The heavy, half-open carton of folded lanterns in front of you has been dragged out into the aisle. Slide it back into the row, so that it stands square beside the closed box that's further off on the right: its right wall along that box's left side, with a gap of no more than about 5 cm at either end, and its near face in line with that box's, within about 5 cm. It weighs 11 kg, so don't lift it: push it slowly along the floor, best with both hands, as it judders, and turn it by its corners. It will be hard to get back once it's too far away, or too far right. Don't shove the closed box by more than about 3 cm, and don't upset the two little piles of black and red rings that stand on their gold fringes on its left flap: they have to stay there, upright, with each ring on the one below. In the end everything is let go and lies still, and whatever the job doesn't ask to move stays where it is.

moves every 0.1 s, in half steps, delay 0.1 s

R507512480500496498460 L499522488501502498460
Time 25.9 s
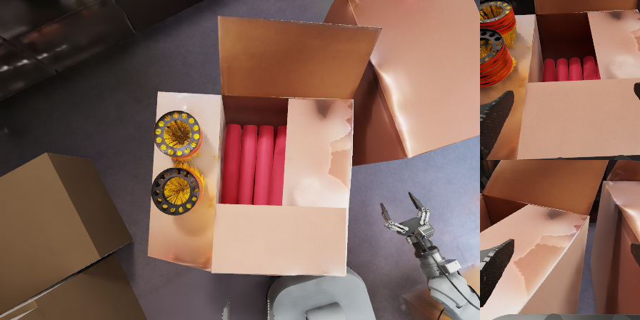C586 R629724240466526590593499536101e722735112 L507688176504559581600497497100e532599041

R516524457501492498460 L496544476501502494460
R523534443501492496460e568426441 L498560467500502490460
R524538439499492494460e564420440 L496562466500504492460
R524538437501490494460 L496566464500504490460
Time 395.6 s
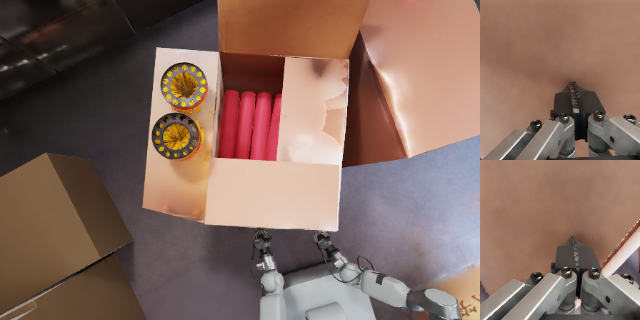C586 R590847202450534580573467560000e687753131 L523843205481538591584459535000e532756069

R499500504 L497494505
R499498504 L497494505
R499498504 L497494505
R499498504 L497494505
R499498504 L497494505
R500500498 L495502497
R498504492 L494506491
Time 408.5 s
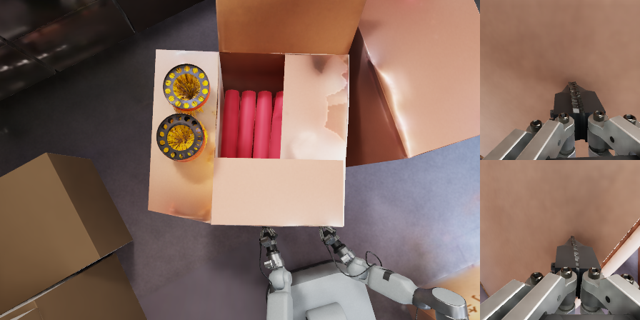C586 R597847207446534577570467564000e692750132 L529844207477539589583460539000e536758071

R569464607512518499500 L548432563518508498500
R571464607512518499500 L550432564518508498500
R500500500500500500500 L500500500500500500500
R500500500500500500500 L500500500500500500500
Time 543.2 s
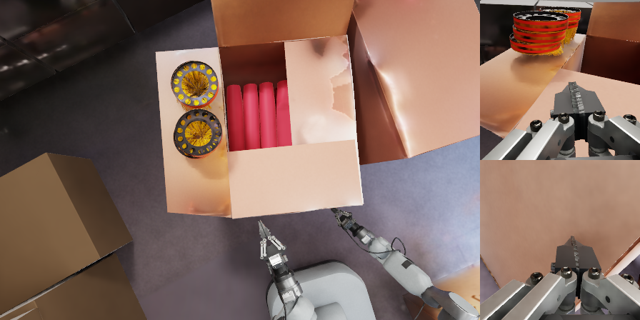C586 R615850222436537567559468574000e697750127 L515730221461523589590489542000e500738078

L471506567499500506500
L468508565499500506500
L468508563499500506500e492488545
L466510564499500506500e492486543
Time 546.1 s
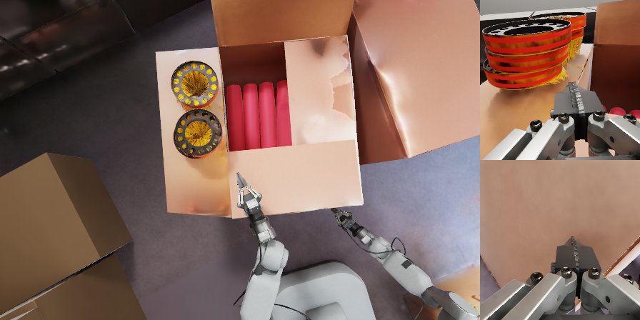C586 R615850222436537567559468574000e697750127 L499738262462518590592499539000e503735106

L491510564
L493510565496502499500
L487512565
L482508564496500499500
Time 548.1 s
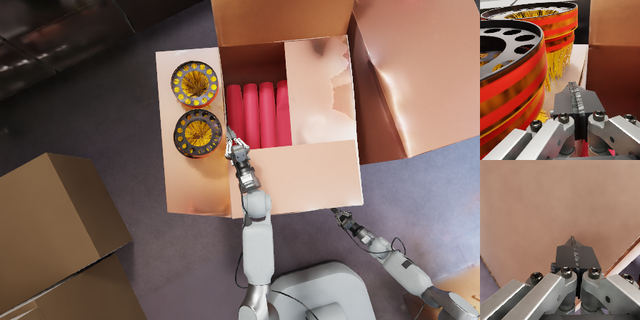C586 R615850222436537567559468574000e697750127 L489742303466526591594499535000e517717142

L495500503
hold
hold
hold
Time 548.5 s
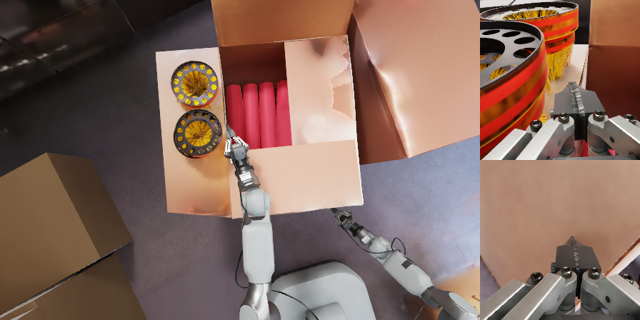C586 R615850222436537567559468574000e697750127 L488742303466527590594499535000e518716143

L498502499
L495502497
L491502498
L491502498
L491502498
L489500498
L489500496
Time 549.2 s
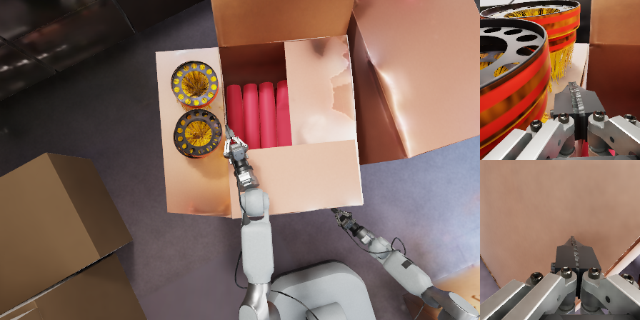C586 R615850222436537567559468574000e697750127 L488742303467527590594499535000e518716143

L489500496
L489500498
L491500498
L489500496
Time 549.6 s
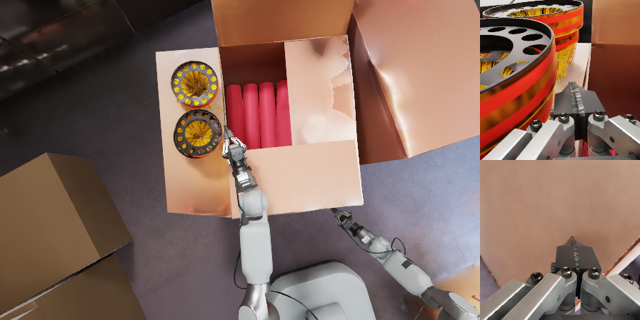C586 R615850222436537567559468574000e697750127 L486742303467527590594499535000e517716143

L491500496
L493500496
L493500496e486494495
L490500494e486494495
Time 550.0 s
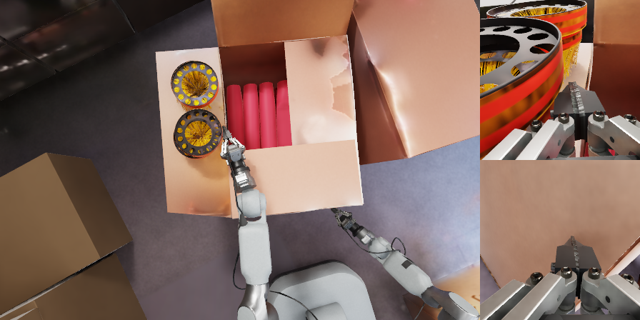C586 R615850222436537567559468574000e697750127 L485743302467527590594498535000e516715142

L491496496
L495496497
L493498496
L490500494
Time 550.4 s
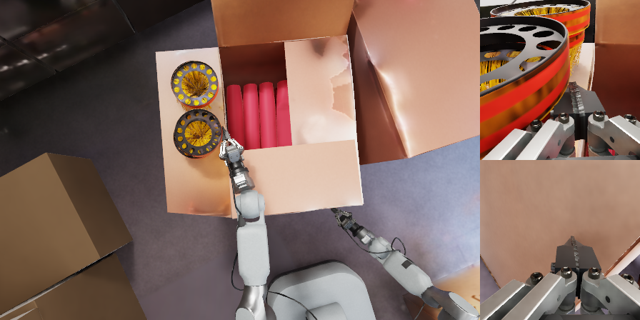C586 R615850222436537567559468574000e697750127 L484742301467527590594499535000e515715142

L492502494
L492504494
L490504494
L490502494
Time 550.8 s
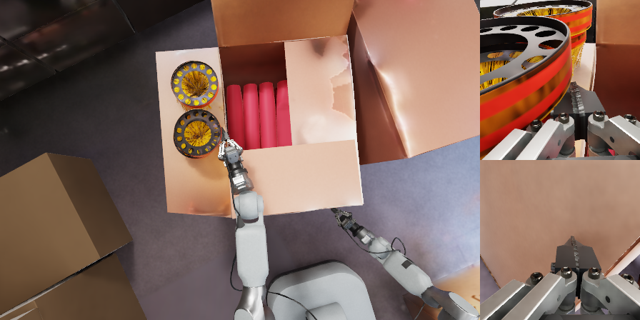C586 R615850222436537567559468574000e697750127 L483742301467527590594499535000e514715141

L488502495
L491502496
L493502496
L495502497
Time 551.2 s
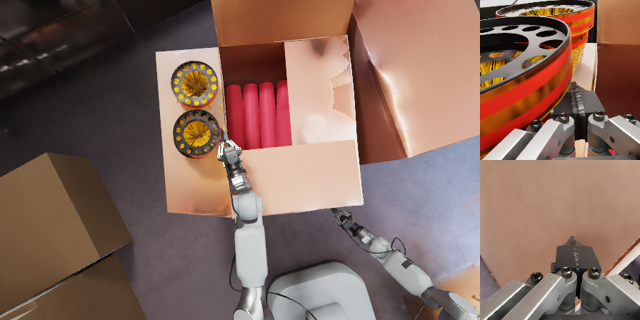C586 R615850222436537567559468574000e697750127 L482742300467527590594499535000e513715141

L495502497
L495502497
L495502497
L495502497
L496502499
L498502499
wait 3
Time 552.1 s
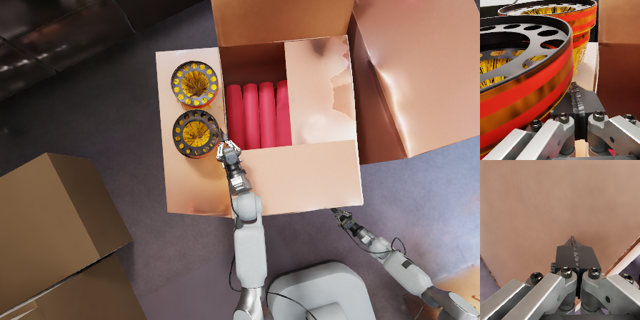C586 R615850222436537567559468574000e697750127 L482742300466527590594499535000e513715140

hold
L498500499
L495500497
L493500498
L493500498
L495500497
L493500496
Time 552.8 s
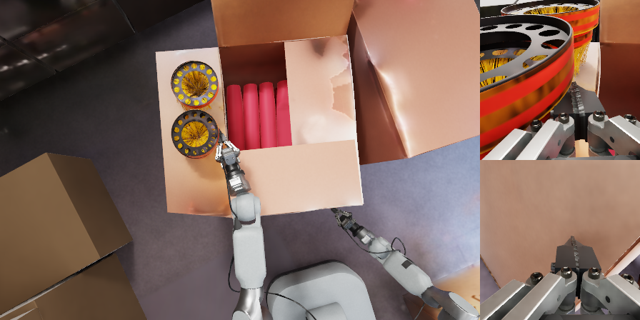C586 R615850222436537567559468574000e697750127 L480742299466527590594499535000e512715140

L493500498
L493500498
L495500497
L493498496
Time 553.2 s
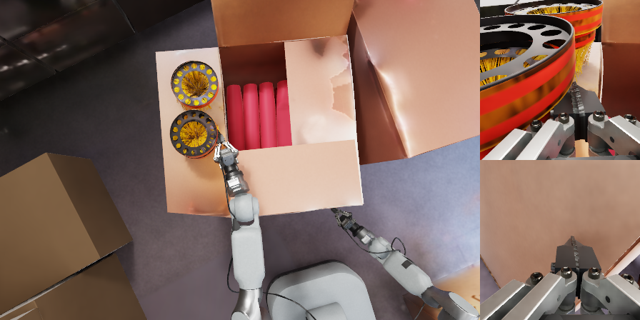C586 R615850222436537567559468574000e697750127 L479742299466527590594499535000e512715139

L500498498
L504498501
L509500504
L514500505
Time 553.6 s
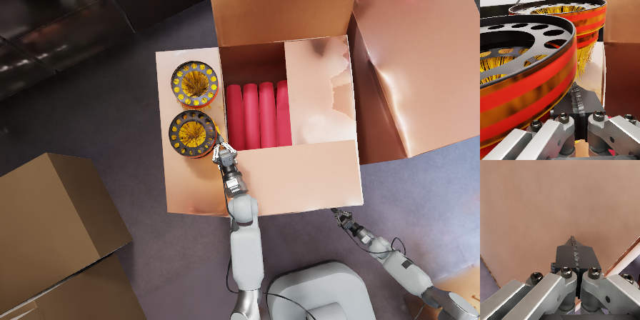C586 R615850222436537567559468574000e697750127 L478742298466527590594499535000e511715139

L514498505
L514498505
L515498505
L518498506
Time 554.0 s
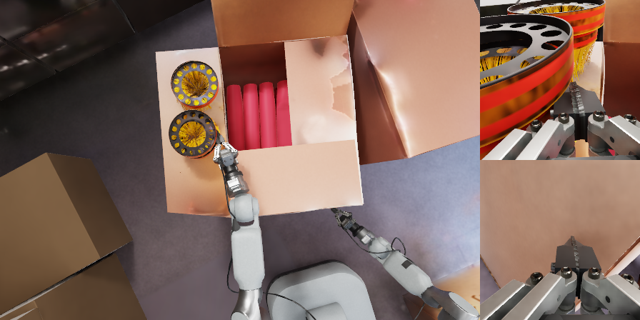C586 R615850222436537567559468574000e697750127 L479742298466527590593499536000e511716139

L515498505
L511498504
L507500502
L507500502
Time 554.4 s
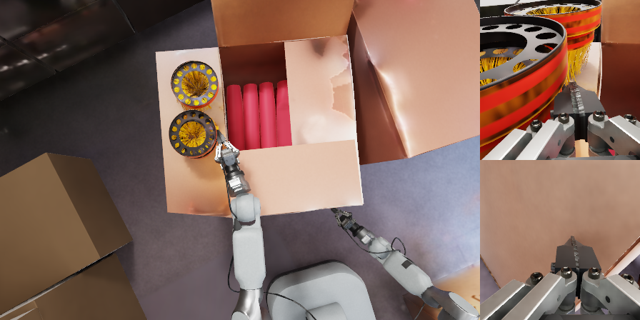C586 R615850222436537567559468574000e697750127 L480742299466527590593499536000e512716139

L507500502
L507500502
L504500501
hold
hold
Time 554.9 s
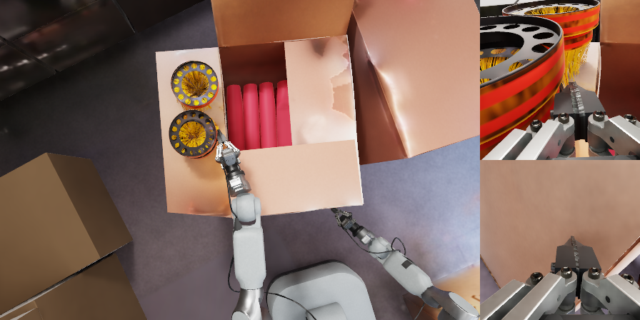C586 R615850222436537567559468574000e697750127 L481742299466527590594499535000e512716139

hold
L509498487
L518496473502500501500
L528494454504498501500
L536494442
L529494464
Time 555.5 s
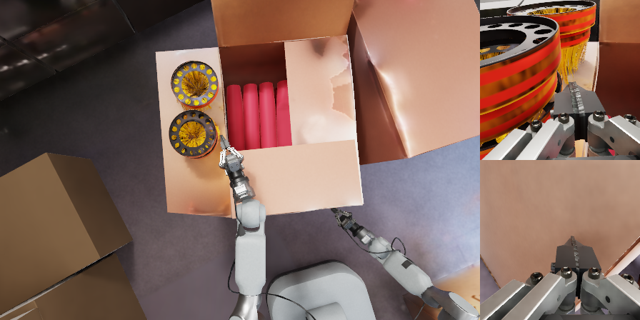C586 R615850222436537567559468574000e697750127 L486742291465525590593500537000e508721132

L526490463504500501500
L526490444504496501500
L522498462
L522494462504500499500
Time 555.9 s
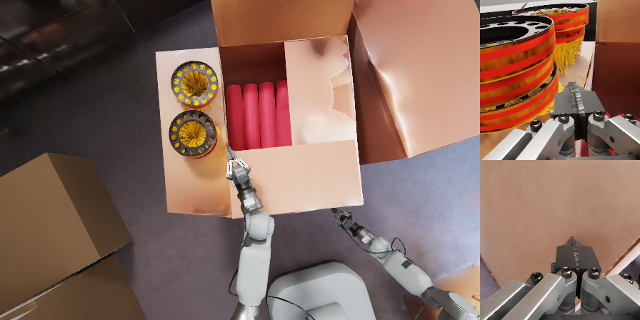C586 R615850222436537567559468574000e697750127 L491741283464523590593500537000e504725123

L517488442
L515496457
L515492457502500501500
L512490446504496501500
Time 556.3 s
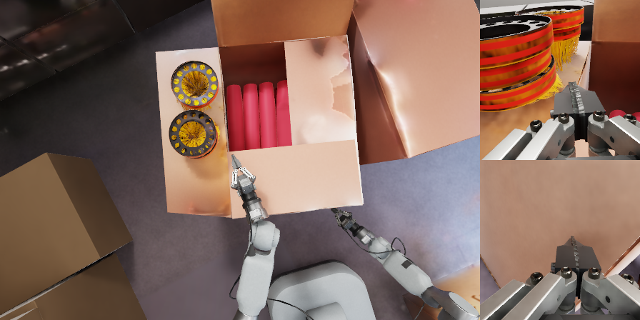C586 R615850222436537567559468574000e697750127 L494739275463522590593499538000e502728117

L508496457
L511494467e483498473
L502490465502498501500e481494472
L504494466
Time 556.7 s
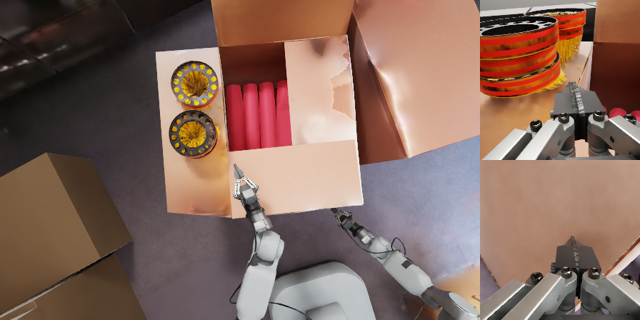C586 R615850222436537567559468574000e697750127 L495738265461520590592499540000e499729110

L508500471
L503498479
L500496484502498500500
L498496484
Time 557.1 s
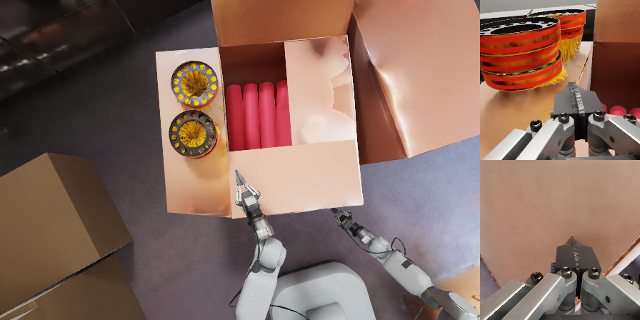C586 R615850222436537567559468574000e697750127 L497738261461519590592499540000e497729106

L498496484
L496494484
L499496486
L497498486502498501500
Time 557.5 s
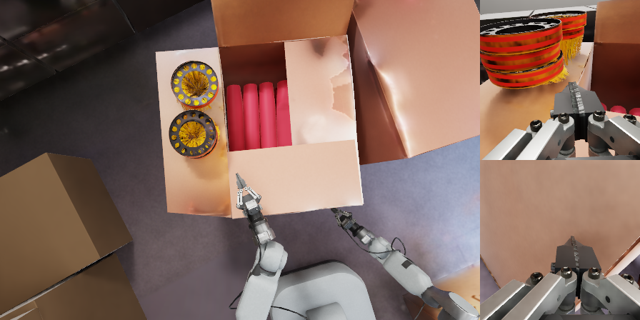C586 R615850222436537567559468574000e697750127 L498737258461519590592499540000e496729104

L496498493
L497500497
L498498499
hold
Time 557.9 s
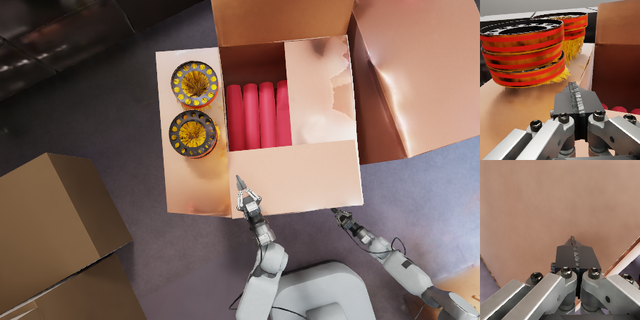C586 R615850222436537567559468574000e697750127 L497737257460518590591500541000e496729102

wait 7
L511496479500500498500
L525490459499500496500
L537486448499500494500
L542482443501500494500
L544482442501502494500
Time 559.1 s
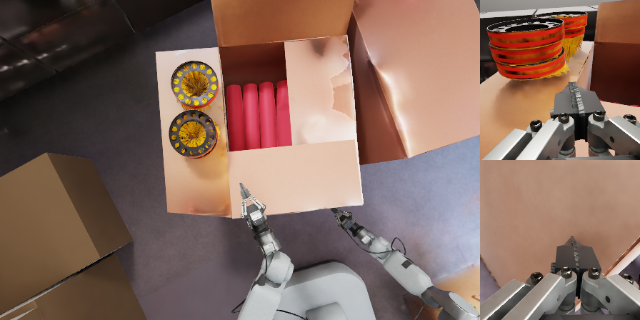C586 R615850222436537567559468574000e697750127 L503734247460519589591497542000e494730097

L544486442499502494500
L541484441499500494500
L541486441501500494500
L541488439501500494500
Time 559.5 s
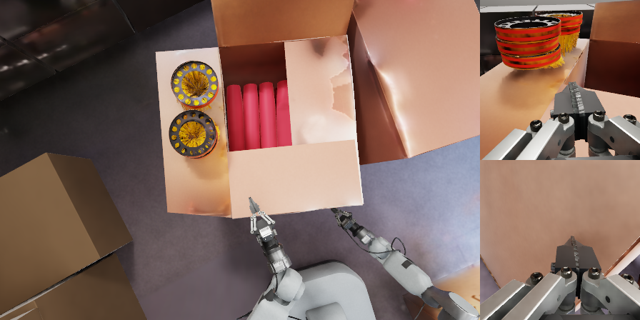C586 R615850222436537567559468574000e697750127 L510732236460521589591494542000e493730091

L539490437499500494500
L539490439499502494500e489492472
L537492438501502494500
L539496437501500494500
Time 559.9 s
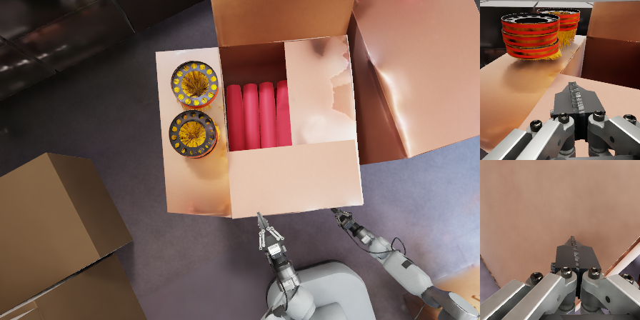C586 R615850222436537567559468574000e697750127 L517730222461523589590490542000e492730084

L539500437499500494500
L539510437499502494500
L535522438499500494500
L532530443499500494500
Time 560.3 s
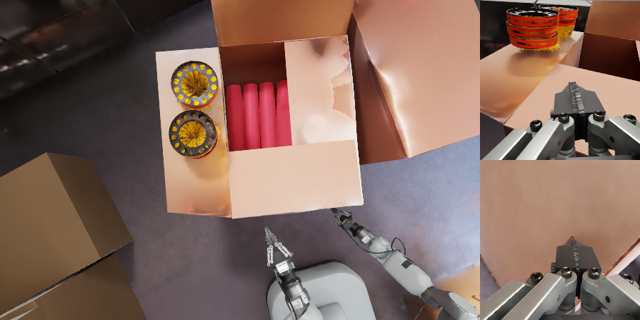C586 R615850222436537567559468574000e697750127 L524731209461525588589487543000e492730077

L529546458499502494500
L521564468497500495500
L518572473497500495500e522520464
L514576482497500495500e525522467
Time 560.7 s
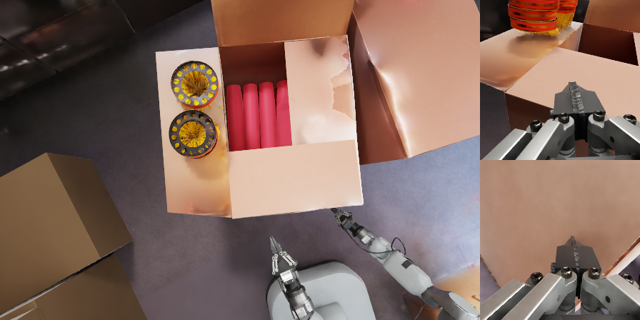C586 R615850222436537567559468574000e697750127 L529741202462526589589483543000e494731071

L509580486496498493500
L508578490497498495500
L508580492497500495500
L507580496497500495500
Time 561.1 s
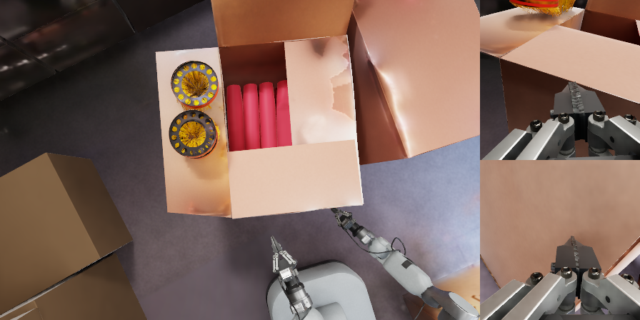C586 R615850222436537567559468574000e697750127 L530754200463529588588480544000e497734067

L505578497497498495500
L506580499
L504580499499498494500
L502580500497498495500
